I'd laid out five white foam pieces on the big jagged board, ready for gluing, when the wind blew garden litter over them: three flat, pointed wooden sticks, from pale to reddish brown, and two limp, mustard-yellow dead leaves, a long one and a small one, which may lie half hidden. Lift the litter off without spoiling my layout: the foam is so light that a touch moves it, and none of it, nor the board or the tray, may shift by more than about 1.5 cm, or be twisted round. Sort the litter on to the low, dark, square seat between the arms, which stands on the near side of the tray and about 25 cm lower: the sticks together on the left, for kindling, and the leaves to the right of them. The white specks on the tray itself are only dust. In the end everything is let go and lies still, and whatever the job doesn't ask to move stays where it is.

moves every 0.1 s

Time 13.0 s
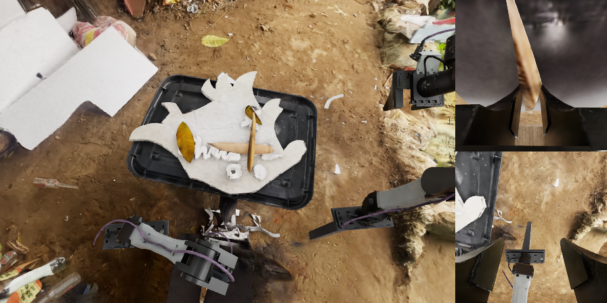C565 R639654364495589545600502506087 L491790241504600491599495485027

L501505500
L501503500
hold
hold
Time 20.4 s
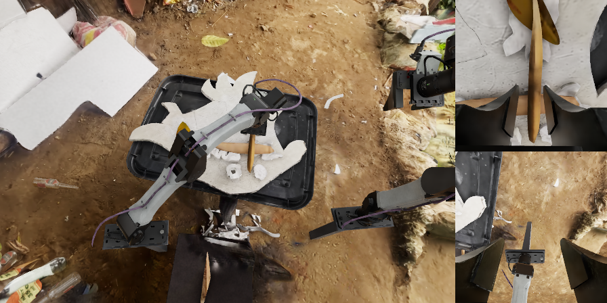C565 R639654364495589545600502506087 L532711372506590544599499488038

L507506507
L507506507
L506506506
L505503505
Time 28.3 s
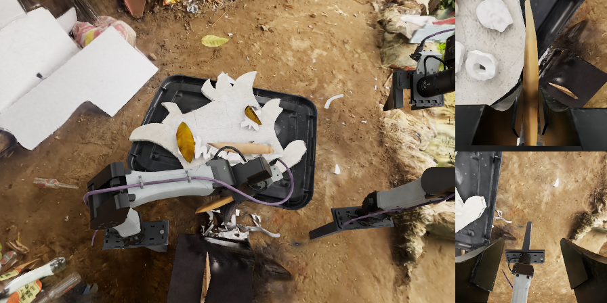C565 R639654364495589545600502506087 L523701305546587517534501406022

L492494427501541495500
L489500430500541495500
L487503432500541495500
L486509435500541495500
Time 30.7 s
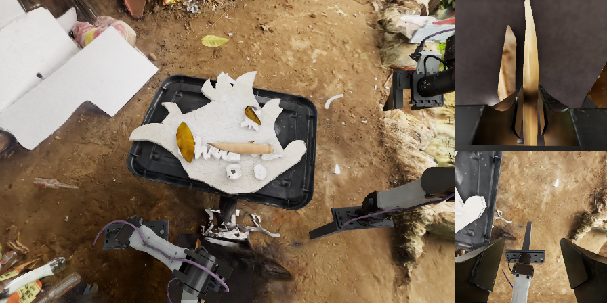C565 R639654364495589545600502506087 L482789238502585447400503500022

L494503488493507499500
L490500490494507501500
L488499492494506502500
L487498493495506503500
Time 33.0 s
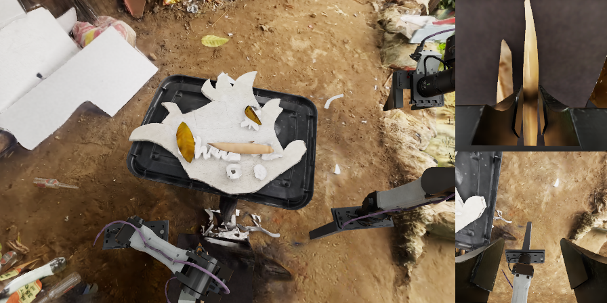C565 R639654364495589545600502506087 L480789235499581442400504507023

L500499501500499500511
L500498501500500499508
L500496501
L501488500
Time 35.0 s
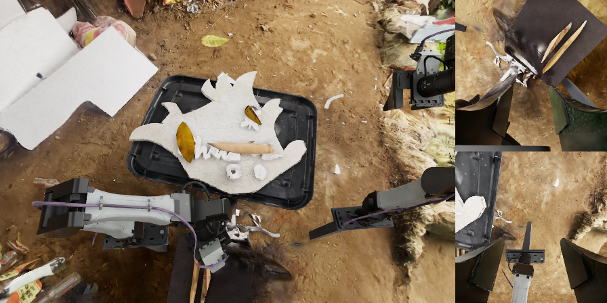C565 R639654364495589545600502506087 L499712272536581454416508447058

L516456566506474507500
L518468571506473508500
L519475574506472509500
L522482577507472509500
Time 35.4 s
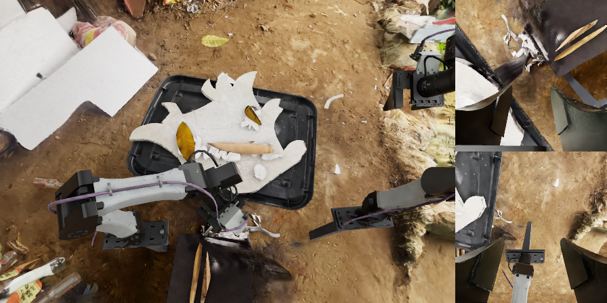C565 R639654364495589545600502506087 L506703294541586469434505425059

L525486579508473509500
L525491580508473509500
L525493581508472509500
L524493582507471509500
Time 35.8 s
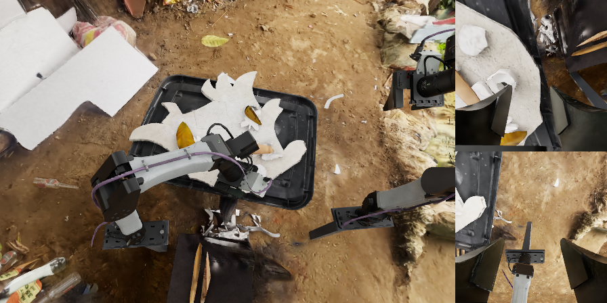C565 R639654364495589545600502506087 L516703318539591484455504411059

L524493582507471509500
L524494582506471510500
L521497580505471512500
L514505568502474513500
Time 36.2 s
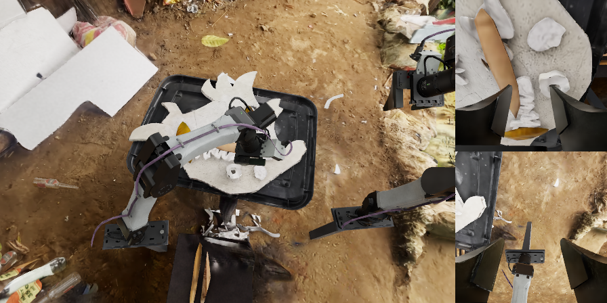C565 R639654364495589545600502506087 L528704345535594498480506402059

L506513554500477514500
L495516530498484513500
L490514514498489511500
L487507503498493509500
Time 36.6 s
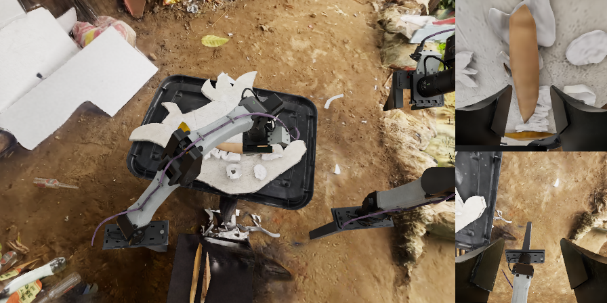C565 R639654364495589545600502506087 L530711354525597500493501400059

L491501504500495506500
L495497506502496503500
L495496506502497502500
L496496506502497502500
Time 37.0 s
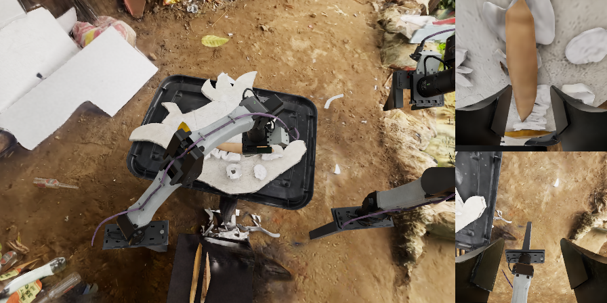C565 R639654364495589545600502506087 L529712354523597499494500400059

L496496506502497502500
L496496507502497502500
L496496507503497502500
L497497506502498501500
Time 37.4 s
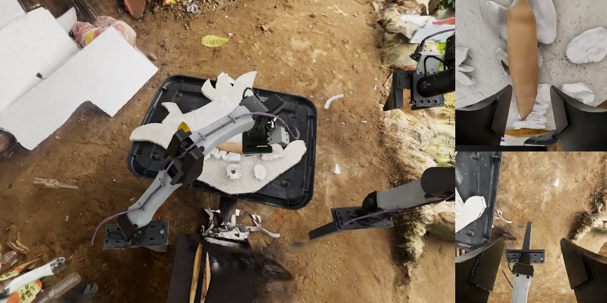C565 R639654364495589545600502506087 L529711354522597499495501400059

L496499505
L498499503
L499499502
hold
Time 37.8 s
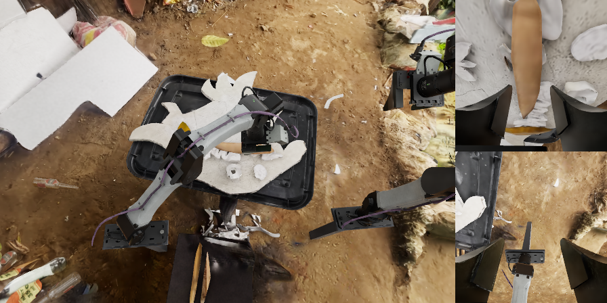C565 R639654364495589545600502506087 L528711356521598501496501400059

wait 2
L500507501499500501500
L499514503498500502500
L498518504498500503500
L496520504498500503500
L496515503498500502500
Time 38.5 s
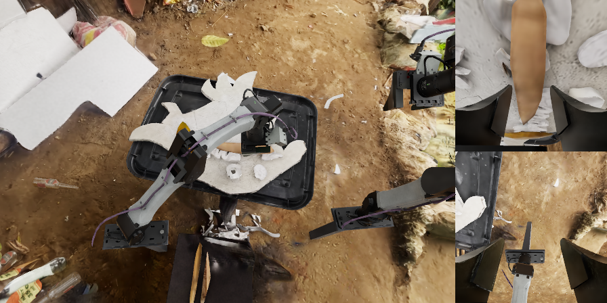C565 R639654364495589545600502506087 L528716356519598499497499400059

L497510503
L499507502
L500507501499501501500
L500507501
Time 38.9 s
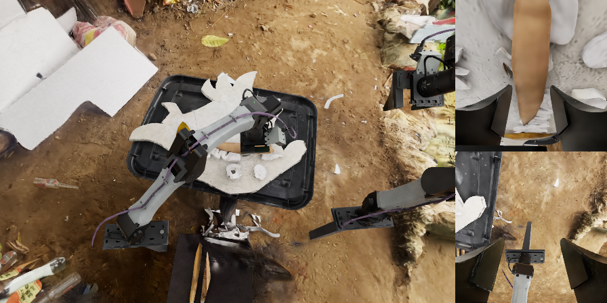C565 R639654364495589545600502506087 L527717357518598498498499400059

L500506501
L499503500500501501495
L499500500500501500495
L499499500500501500490
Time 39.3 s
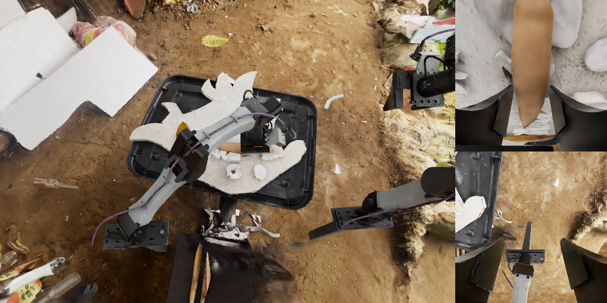C565 R639654364495589545600502506087 L527719357517598498498498400054

L499499500500501500490
L499499500500501500490
L499500500500501500490
L499496500501501500490
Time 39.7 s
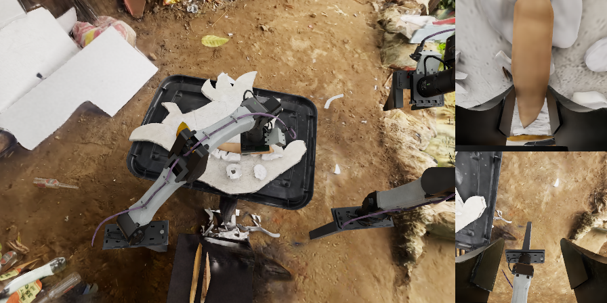C565 R639654364495589545600502506087 L527719357517598498498498400046

L499493500501501499495
L499484500502501498495
L500476500503501496495
L500466500505501495505
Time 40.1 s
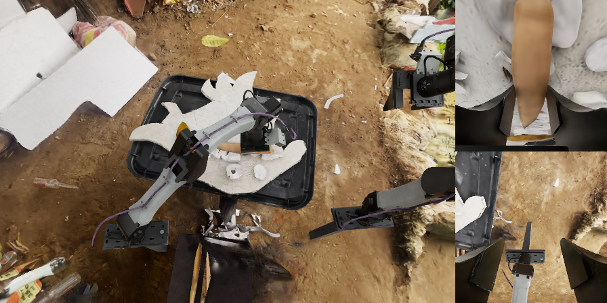C565 R639654364495589545600502506087 L527719357517598498497498400046

L500456500506500493500
L501452501507500492500
L501453501507500492500
L500463500505500494500
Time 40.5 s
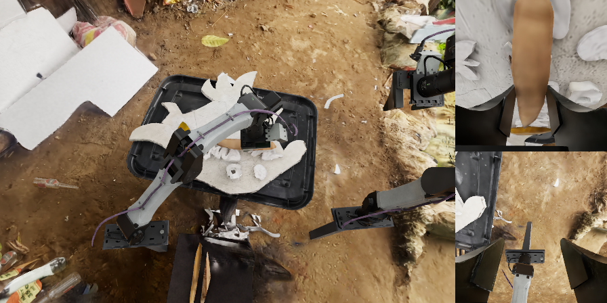C565 R639654364495589545600502506087 L528710357522597502497502400046

L499473499504500496500
L499480499503500497500
L499481499503500497500
L499481499503500497500
L499481499503500497500
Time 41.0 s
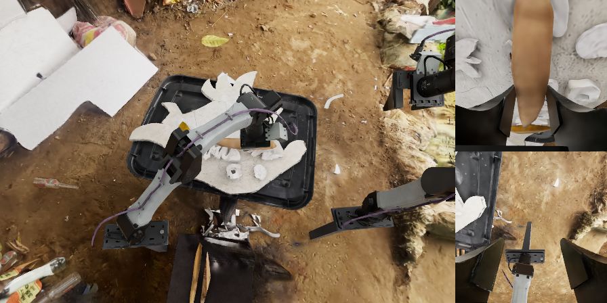C565 R639654364495589545600502506087 L527709357522597502497502400046

L500480500503500496500
L500479500503500496500
L501480501503500496500
L502486501503500497500
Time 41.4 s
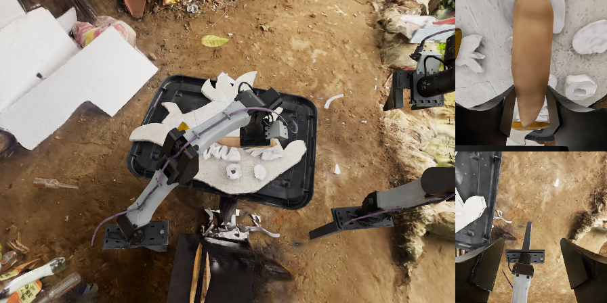C565 R639654364495589545600502506087 L527705357525597504497505400046

L502495501
L501502501
L501505501
L501505500
L501505500
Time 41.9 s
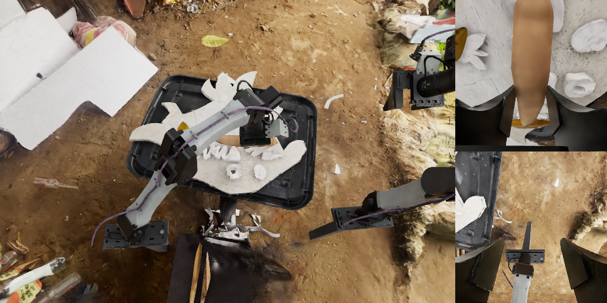C565 R639654364495589545600502506087 L527703357525597505498505400046

L501505500
L501503500
L501503500
L501503500
L501503500
L501503500
L497502488499504500500
L493502476499507500500
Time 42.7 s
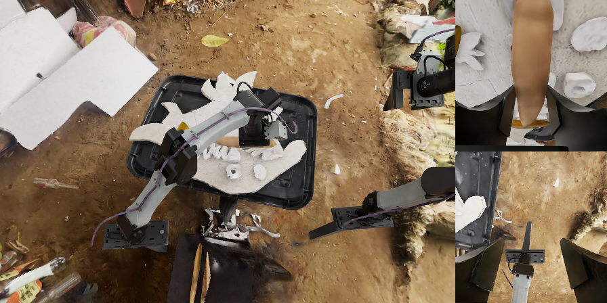C565 R639654364495589545600502506087 L525706355522597502497503400046

L486496458499513500500
L489481448502517496500
L492472438504522492500
L492473432503524491500
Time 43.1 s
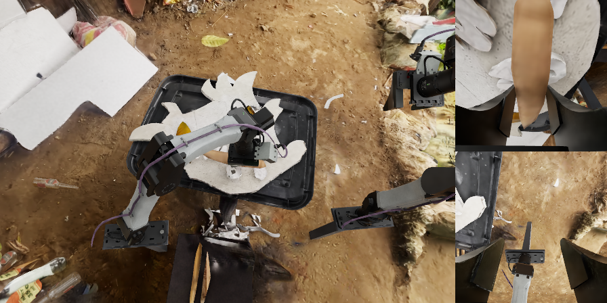C565 R639654364495589545600502506087 L515706337517598496482500402046

L489480429501525493500
L487486428499525494500
L486489426498525495500
L484490424497525495500
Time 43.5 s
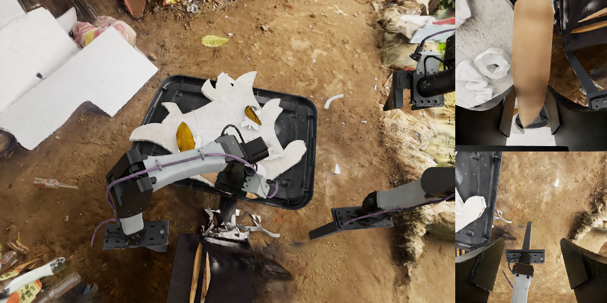C565 R639654364495589545600502506087 L508703314515598492458500409046

L483491423497525495500
L481493422497525496500
L478501423496525497500
L476508424496524498500
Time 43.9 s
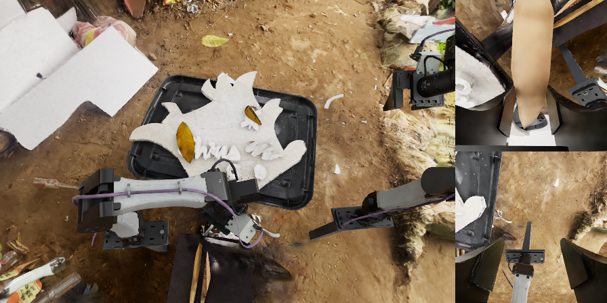C565 R639654364495589545600502506087 L500703289513598488434499425046

L474520428496523499500
L474527431496522499500
L476537437496520498500
L478543442495518497500
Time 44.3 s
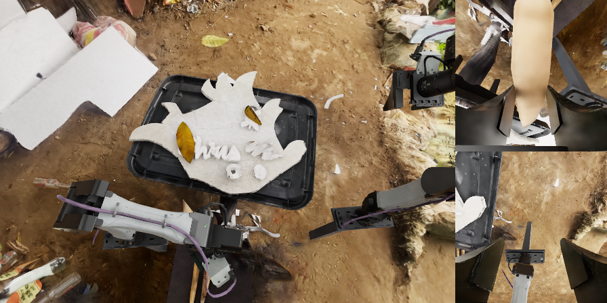C565 R639654364495589545600502506087 L488714268504599485415496448046

L481551449495516496500
L485556454494515495500
L488563459494514495500
L490569463494514496500
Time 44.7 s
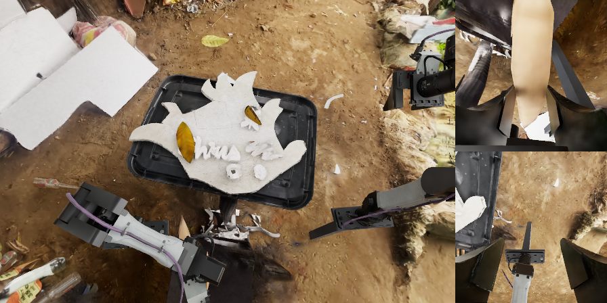C565 R639654364495589545600502506087 L478734257500599484406495467046

L491572464494513496500
L493572464493513495500
L495572462492513494500
L495572461491513493500
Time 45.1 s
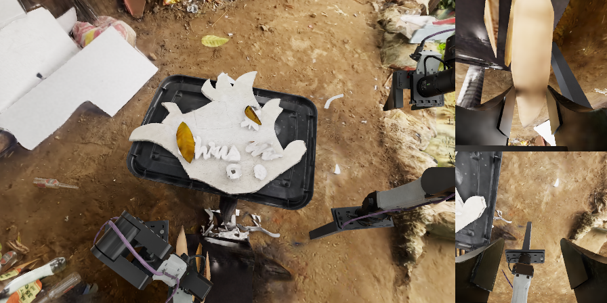C565 R639654364495589545600502506087 L470758251494599487402492484046

L496572461490513493500
L496573461490512493500
L501565466490508494500
L509557466489504493500
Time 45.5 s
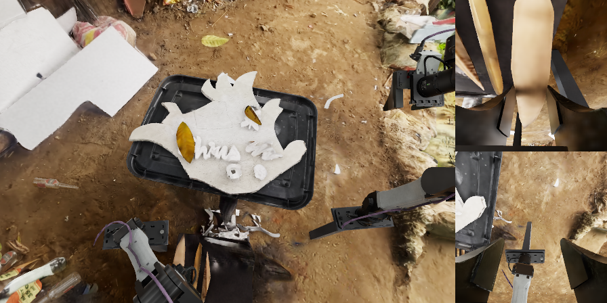C565 R639654364495589545600502506087 L464782247493599487400492499046

L514539470489501494500
L510528477491499496500
L504517485494499498500
L499512491496499500500
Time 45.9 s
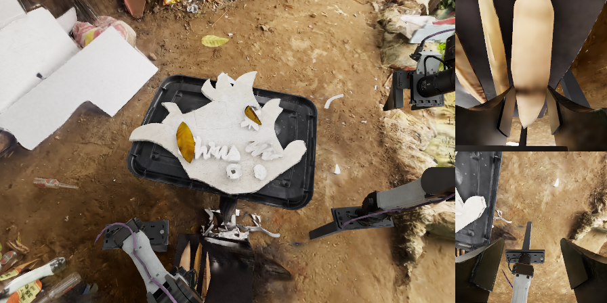C565 R639654364495589545600502506087 L468790241498598481400498499046

L496508494497499502500
L495506495498499502500
L494505497498499503500
L493505497498499503500
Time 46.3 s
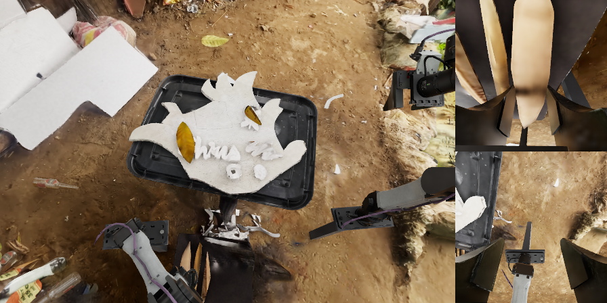C565 R639654364495589545600502506087 L469790241499598480400499499046

L493505497499500503500
L493504498
L495502497
L497501498
